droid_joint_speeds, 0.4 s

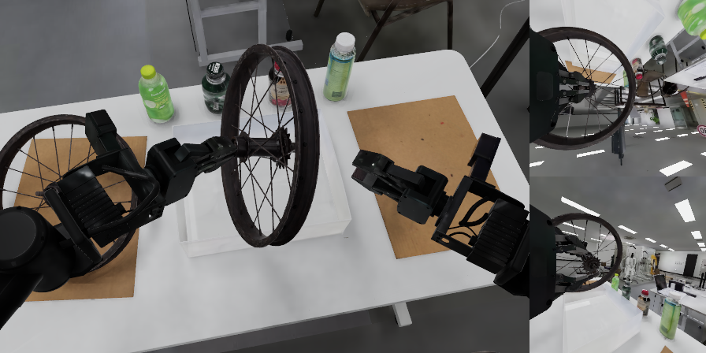R joints 1 -45 13 -106 -121 29 2, 466 -144 271, 64 76 -8, 6 -16 -99, 44. L joints -34 50 -46 -102 141 21 18, 511 67 292, 50 -79 -35, 12 -34 93, 9. Camera 142 49 892, 46 -6 -88, -12 -99 0

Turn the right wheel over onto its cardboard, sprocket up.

[-0.02, 0.13, 0.03, 0.10, -0.20, 0.06, 0.09, 0.58, 0.29, -0.10, 0.11, 0.21, -0.16, 0.19, -0.71, 1.00]
